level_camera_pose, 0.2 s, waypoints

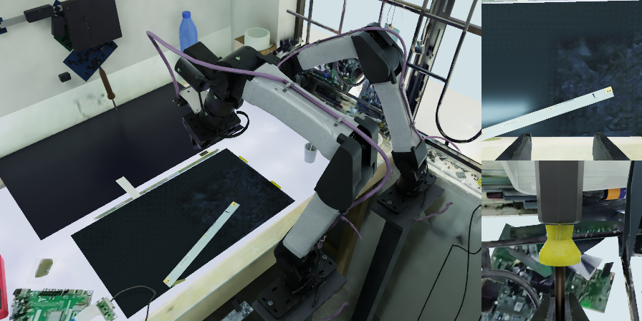R 215 743 1179, 44 53 72, -81 -11 58, 5. L -82 575 697, -30 89 34, 76 1 65, 33. Camera 870, 0 67 74, 100 0 0
R554686545544553572419489558005 L479644424470589534576501565033

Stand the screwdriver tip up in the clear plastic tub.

R554686545545553572419490558000 L479644424470589534576501565034
